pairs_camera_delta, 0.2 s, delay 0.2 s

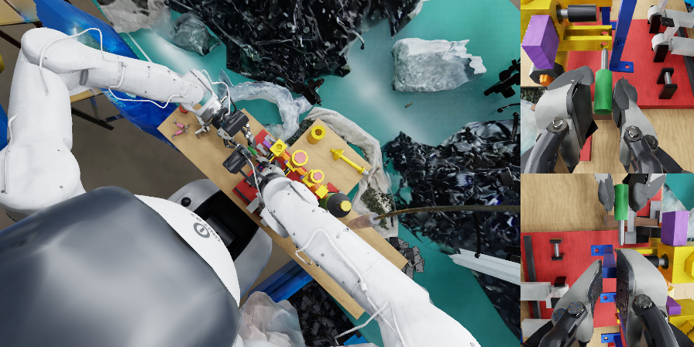R 0 -20 782, -27 -38 88, 68 -72 -11, 10. L -28 -72 840, 70 68 21, -69 72 -3, 13. Camera 985, 0 -8 -100

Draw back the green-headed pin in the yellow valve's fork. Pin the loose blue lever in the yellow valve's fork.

R: position x=+5 y=-4 z=+0 rotation rx=+0.0 ry=+0.1 rz=+0.1 grip=-10 | L: grip=-13
